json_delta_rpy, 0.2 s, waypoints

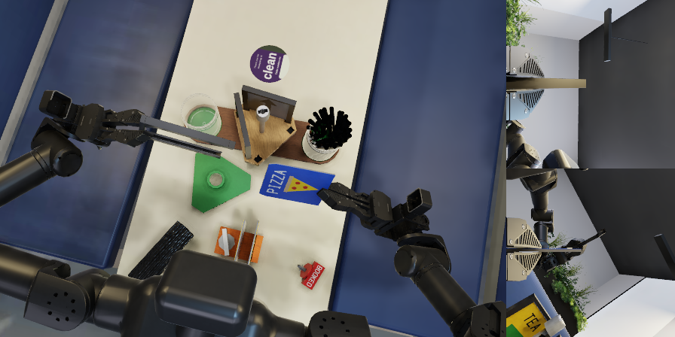R 321 -199 249, 8 94 34, 88 9 -46, 4. L 339 195 428, 0 -87 50, -100 1 0, 14. Camera 166 -68 1259, 17 4 -98, 22 -98 -1

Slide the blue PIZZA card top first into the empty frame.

{"right": {"position": {"x": 4.9, "y": 22.7, "z": 35.1}, "rotation": {"roll": 3.2, "pitch": -9.0, "yaw": -2.2}, "grip": 0.00}, "left": {"position": {"x": -0.2, "y": -0.2, "z": -0.2}, "rotation": {"roll": 0.1, "pitch": -0.1, "yaw": 0.1}, "grip": 0.00}}
